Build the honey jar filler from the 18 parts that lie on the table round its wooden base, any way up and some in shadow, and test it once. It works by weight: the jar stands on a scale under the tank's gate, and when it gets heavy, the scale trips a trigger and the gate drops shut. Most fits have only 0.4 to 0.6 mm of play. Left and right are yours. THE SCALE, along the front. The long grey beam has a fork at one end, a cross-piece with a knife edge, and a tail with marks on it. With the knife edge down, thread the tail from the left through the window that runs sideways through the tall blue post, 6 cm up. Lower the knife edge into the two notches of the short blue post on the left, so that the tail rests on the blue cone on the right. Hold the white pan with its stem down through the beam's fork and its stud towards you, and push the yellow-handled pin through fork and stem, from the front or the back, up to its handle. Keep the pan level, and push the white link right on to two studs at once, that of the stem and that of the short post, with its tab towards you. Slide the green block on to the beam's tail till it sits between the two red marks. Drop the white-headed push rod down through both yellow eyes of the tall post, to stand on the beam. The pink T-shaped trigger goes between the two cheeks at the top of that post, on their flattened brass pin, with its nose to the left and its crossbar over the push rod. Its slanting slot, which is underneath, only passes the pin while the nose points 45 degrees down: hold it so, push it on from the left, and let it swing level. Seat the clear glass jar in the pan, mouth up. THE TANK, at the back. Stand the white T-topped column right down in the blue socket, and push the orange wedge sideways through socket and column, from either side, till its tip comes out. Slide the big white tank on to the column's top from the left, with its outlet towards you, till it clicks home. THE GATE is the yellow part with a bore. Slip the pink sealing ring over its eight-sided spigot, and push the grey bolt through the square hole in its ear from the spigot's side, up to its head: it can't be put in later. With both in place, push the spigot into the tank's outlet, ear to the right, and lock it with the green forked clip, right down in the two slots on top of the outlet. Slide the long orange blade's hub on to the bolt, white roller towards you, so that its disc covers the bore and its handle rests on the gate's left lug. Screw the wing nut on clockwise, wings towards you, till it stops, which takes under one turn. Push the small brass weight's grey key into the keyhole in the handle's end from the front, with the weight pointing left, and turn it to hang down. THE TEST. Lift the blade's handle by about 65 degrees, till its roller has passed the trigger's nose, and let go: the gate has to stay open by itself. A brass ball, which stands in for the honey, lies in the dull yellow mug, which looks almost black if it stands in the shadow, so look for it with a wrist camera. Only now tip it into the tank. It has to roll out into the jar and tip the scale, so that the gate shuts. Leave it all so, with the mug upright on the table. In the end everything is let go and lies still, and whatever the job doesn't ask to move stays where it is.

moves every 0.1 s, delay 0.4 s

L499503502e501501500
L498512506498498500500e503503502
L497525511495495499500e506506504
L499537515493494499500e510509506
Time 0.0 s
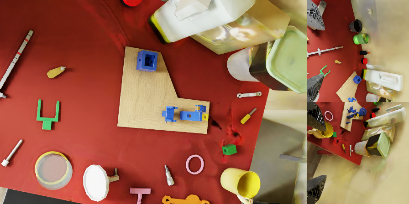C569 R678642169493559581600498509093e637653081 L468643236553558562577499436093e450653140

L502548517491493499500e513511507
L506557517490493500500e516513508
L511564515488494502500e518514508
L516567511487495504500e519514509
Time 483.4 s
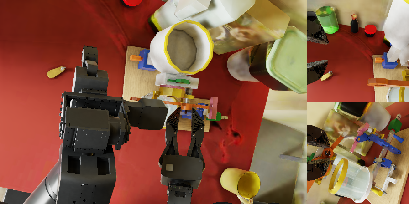C569 R585668247530542585410542511024e624662149 L531680273512586550493551414035e494669174

hold
R501501500
R501501501
R500501501500501499490
R500500502
R498500502
R498500502
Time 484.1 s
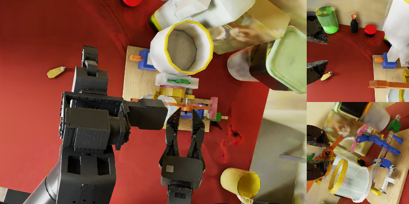C569 R585668247530542585410542511024e624662149 L531680273512586550493551414035e494669174

R498500502
R498500502
R498500502
R498500502
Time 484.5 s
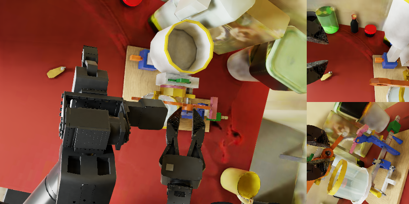C569 R586668247532542585411543512024e623662149 L531680273512586550493551414035e494669174

R498500503
R498500503
R498500502
R498500502
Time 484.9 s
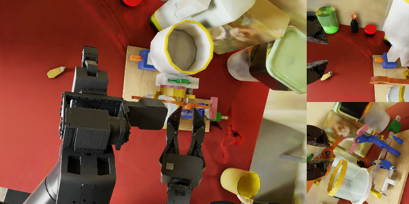C569 R586668248532542585411543512024e624662149 L531680273512586550493551414035e494669174

R498500503
R498500503
R498499503
R498499503
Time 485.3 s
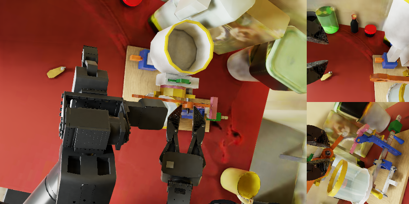C569 R586668249532542585411543512024e624662150 L531680273512586550493551414035e494669174

R499500503
R499500503
R499500503
R499500502e502497505
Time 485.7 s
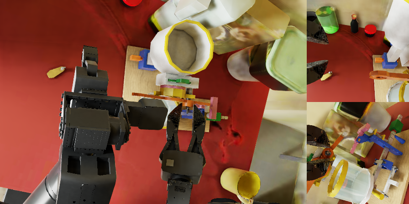C569 R586668249532542585410543512024e624662151 L531680273512586550493551414035e494669174

Re502497505
hold
hold
hold
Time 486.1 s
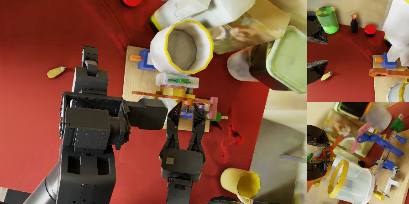C569 R586668250532542585410542512024e624661151 L531680273512586550493551414035e494669174

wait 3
R500500500499501496490
R500500499499501493490
R497500500500500496516
R498499500500499499516
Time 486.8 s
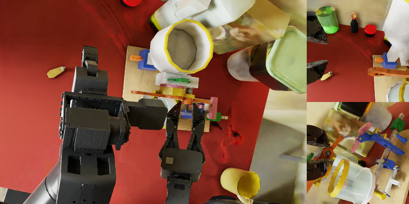C569 R586668250533542585411544512024e624661152 L531680273512586550493551414035e494669174

R499499500500499501514
R500499500500500501506
hold
hold
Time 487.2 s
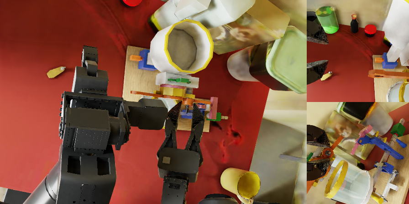C569 R586668250535541585413548512034e623661153 L531680273512586550493551414035e494669174

hold
hold
R498498496
R496496492
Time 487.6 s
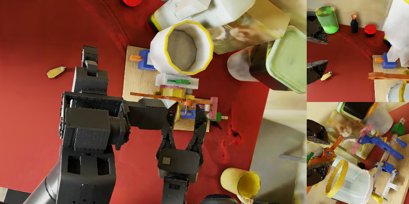C569 R586668250535541585413548512038e622661153 L531680273512586550493551414035e494669174

R496496492
R498477495
R499458497
R499467501
R502492499499505504500e486502499
R500501501498505501500e500498504
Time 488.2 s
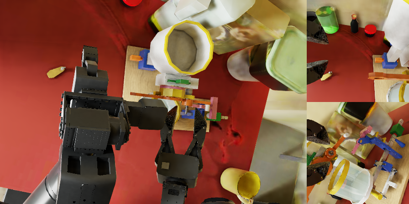C569 R585665247535541584414549511038e619662152 L531680273512586550493551414035e494669174

R496500501
R496499500
R496499499
R498499500
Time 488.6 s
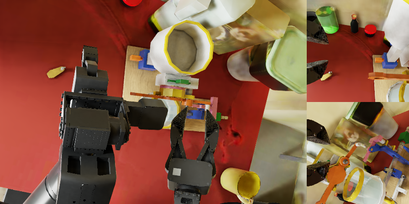C569 R586657247534540585413547513038e610663152 L531680273512586550493551414035e494669174

hold
hold
hold
hold
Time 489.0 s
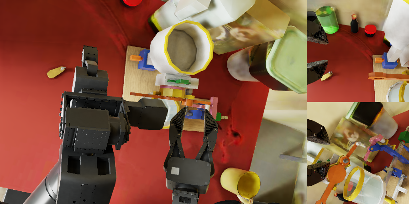C569 R585657247534540585413547512038e610663152 L531680273512586550493551414035e494669174

R500500500500500500500 L500502499e499500499
L500506499499501498500e498500498
L500512498497502497500e496501497
L498518498495501495500e493501496
L498523497494501493500e491501494
L496527496494501492500e489501492
L495529495493501491500e487501490
L495531493492501489500e486501490
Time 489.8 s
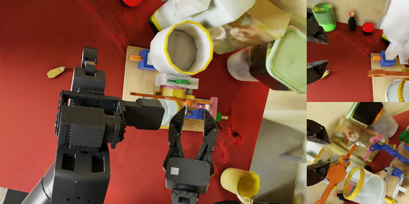C569 R585657247534540585413548512038e610663152 L532683272518587547494548413035e492669173

L494530492492499487500e485501488
L491529491492498486500e485500487
L490526492492497485500e484500487
L488523492492495484500e483499487
